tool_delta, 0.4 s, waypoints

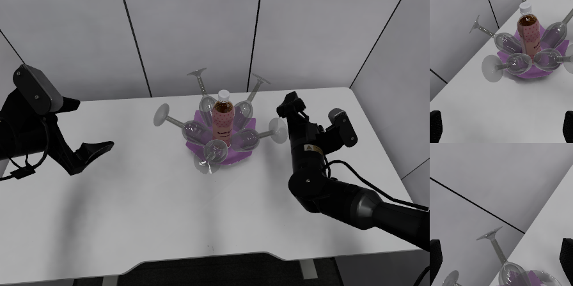R 199 447 393, 16 21 96, 57 78 -26, 99. L -227 363 291, 46 60 65, 66 25 -71, 99. Camera 702, 0 82 57, 100 0 0

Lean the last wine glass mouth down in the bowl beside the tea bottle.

done
